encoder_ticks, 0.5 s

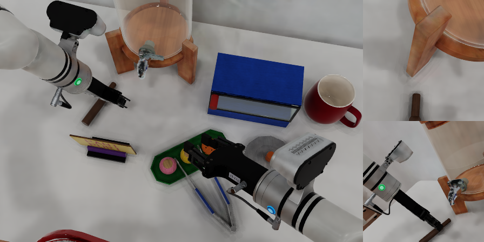R joints 10 82 -145 -104 -145 0 213, 323 -34 165, 52 75 -41, 60 -66 -45, 36. L joints -61 -81 156 63 86 43 -199, 435 160 73, 21 -23 -95, -31 -94 16, 37. Camera 115 -27 754, 39 5 -92, 12 -99 0
2157,2985,395,861,396,2053,4469,36,1351,1130,3818,2764,3024,2535,-214,37

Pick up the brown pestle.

2131,3016,407,876,383,2084,4456,36,1309,1086,3851,2646,3027,2616,-118,38
